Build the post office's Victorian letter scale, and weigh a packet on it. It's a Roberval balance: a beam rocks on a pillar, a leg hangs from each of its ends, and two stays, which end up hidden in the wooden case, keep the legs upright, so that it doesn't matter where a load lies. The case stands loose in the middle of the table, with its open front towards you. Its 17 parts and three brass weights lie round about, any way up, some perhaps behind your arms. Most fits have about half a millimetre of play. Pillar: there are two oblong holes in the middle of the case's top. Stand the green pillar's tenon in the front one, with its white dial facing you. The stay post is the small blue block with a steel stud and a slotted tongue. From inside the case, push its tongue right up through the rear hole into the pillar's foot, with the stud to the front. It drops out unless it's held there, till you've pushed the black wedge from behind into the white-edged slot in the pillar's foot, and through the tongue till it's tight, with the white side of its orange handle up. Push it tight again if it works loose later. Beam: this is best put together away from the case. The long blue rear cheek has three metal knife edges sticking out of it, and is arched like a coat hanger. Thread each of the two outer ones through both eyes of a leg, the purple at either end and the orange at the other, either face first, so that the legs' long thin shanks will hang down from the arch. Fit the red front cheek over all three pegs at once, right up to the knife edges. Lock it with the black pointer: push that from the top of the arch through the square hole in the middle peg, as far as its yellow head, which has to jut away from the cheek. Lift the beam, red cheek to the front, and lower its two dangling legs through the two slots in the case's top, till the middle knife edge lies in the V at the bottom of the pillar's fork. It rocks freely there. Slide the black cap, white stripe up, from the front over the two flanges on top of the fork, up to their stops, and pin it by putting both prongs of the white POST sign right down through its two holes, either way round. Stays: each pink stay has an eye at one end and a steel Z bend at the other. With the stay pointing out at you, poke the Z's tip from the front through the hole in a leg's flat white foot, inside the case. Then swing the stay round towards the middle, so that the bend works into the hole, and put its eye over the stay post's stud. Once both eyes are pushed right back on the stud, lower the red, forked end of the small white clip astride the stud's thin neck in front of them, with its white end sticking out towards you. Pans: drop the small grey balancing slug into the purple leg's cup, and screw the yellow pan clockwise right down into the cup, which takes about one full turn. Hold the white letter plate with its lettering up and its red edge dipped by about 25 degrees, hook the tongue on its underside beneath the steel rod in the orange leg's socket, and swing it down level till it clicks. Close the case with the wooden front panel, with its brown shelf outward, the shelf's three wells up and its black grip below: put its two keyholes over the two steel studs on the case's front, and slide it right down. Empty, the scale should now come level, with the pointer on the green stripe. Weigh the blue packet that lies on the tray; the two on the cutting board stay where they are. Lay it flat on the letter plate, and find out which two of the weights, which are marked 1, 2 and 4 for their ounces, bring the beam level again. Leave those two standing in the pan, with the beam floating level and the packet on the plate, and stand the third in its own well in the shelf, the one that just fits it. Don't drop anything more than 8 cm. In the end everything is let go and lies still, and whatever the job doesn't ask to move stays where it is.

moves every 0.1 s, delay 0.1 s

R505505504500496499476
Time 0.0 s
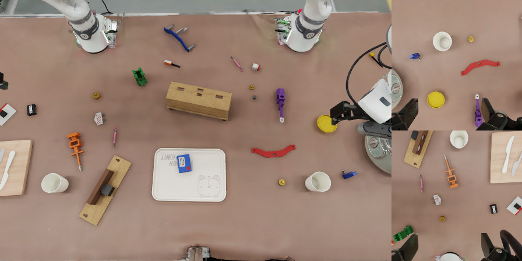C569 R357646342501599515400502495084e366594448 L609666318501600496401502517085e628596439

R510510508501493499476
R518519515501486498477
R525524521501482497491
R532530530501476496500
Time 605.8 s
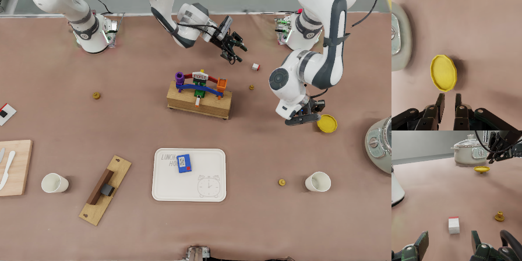C569 R556746438583538459455501411059e432630443 L623738359565576497424565503016e593604445

R517521492500501500489
R522524490
R522523490
R522520489
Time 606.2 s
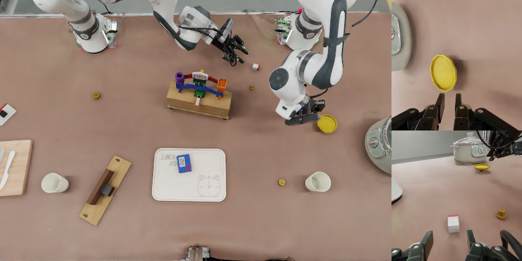C569 R559749436582538458454502411048e434634442 L623738359565576497424565503016e593604445

R521515491
R520511492
R518508493
R515506495
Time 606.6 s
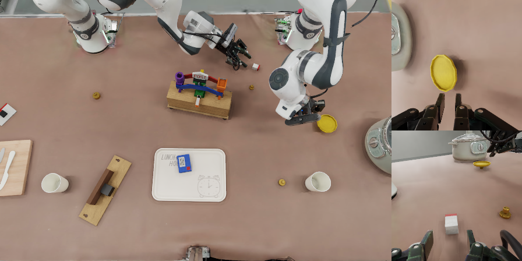C569 R563753434582539458454502411048e436639441 L623738359565576497424565503016e593604445

R514506495
R514507496
R514507496
R513507497
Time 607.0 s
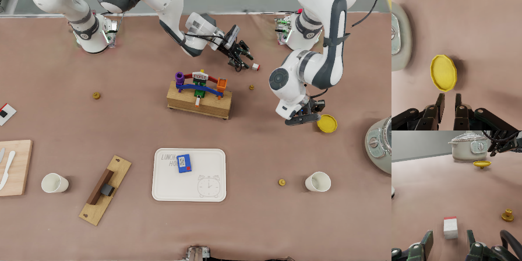C569 R565754432582539458454502411048e437641440 L623738359565576497424565503016e593604445

R510506498
R508505499
R507504500
R507503501
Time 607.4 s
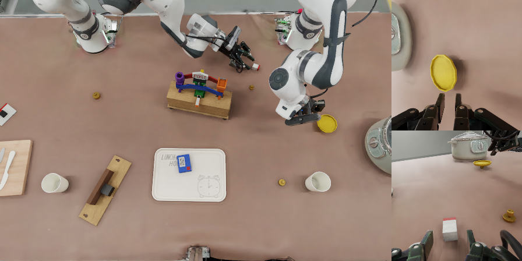C569 R566755432582539458454502411048e437643440 L623738359564576497424565503016e593604445

R506503501
R506503501
R506503501
R506503501
R506503501
R506503501
R505502501
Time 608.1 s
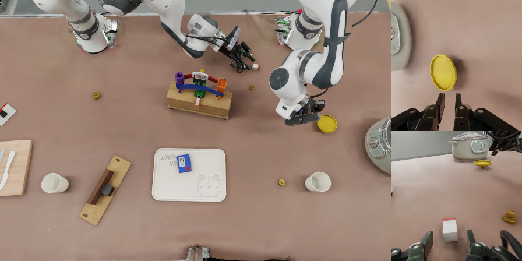C569 R567755432582539458454501411048e438644440 L623738359564577497423564503016e593603445

R503501501
hold
hold
hold
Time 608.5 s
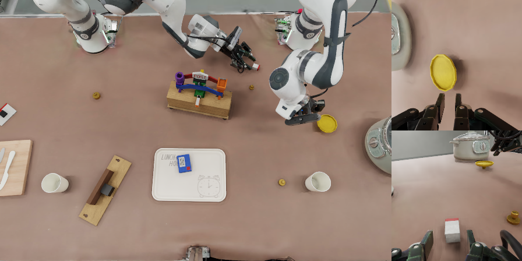C569 R568756432582538458454501411048e438644441 L623738359564577497423564503016e593603445

hold
R502501498
R505502497
R506503497
R507504497
R506504498
R504503499
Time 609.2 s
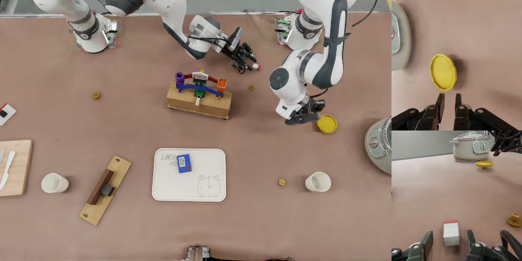C569 R570756431582538458455501411048e439646441 L623738359564577498423564503016e593603445

R502502499
hold
hold
hold
